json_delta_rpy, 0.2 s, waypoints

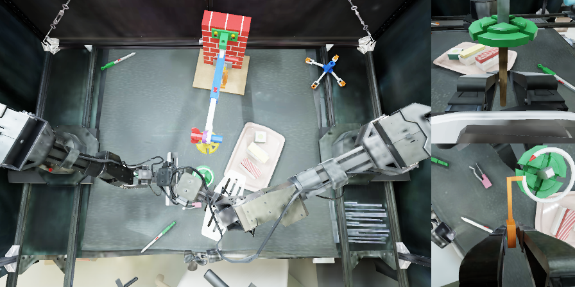R -152 -17 208, 15 24 -96, 90 -44 3, 8. L -86 19 96, 0 -96 -27, -100 0 -2, 10. Camera -165 -10 877, 23 -1 -97, -1 -100 1

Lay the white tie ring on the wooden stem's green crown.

{"right": {"position": {"x": 5.6, "y": 3.8, "z": -4.6}, "rotation": {"roll": -0.1, "pitch": -0.1, "yaw": -1.2}, "grip": 0.00}, "left": {"position": {"x": 0.0, "y": 0.1, "z": -0.2}, "rotation": {"roll": 0.1, "pitch": 0.0, "yaw": 0.0}, "grip": 0.00}}
